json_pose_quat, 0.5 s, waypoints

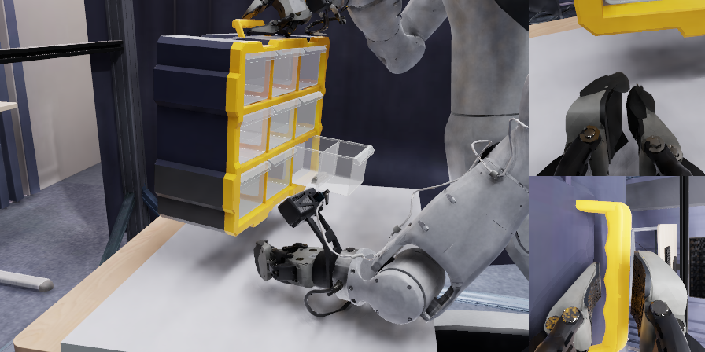R 422 85 415, 77 52 -37, 47 -8 88, 22. L 354 274 55, 93 -37 -8, -37 -93 0, 0. Camera 162 1036 429, 23 -93 -29, -97 -24 0
{"right": {"position": [0.422, 0.085, 0.415], "rotation": [0.180, 0.505, 0.655, 0.533], "gripper": 0.022}, "left": {"position": [0.354, 0.274, 0.055], "rotation": [0.129, 0.723, -0.138, 0.664], "gripper": 0.000}}

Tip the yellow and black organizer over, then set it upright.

{"right": {"position": [0.423, 0.086, 0.425], "rotation": [0.181, 0.500, 0.652, 0.540], "gripper": 0.000}, "left": {"position": [0.356, 0.272, 0.056], "rotation": [0.129, 0.723, -0.139, 0.664]}}
